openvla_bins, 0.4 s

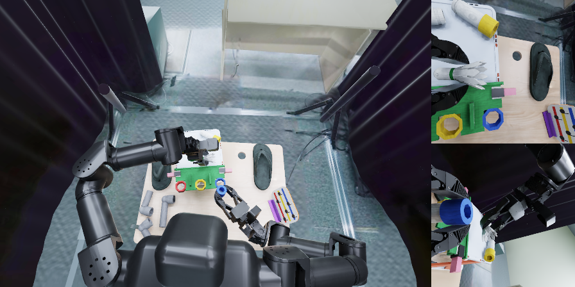R 22 208 978, -64 -68 37, 75 -43 50, 43. L -48 72 1071, 35 31 88, 2 94 -34, 34. Camera 1233, 1 -44 -90

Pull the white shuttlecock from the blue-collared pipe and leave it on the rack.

127 110 123 148 137 114 0 113 106 147 126 116 162 0
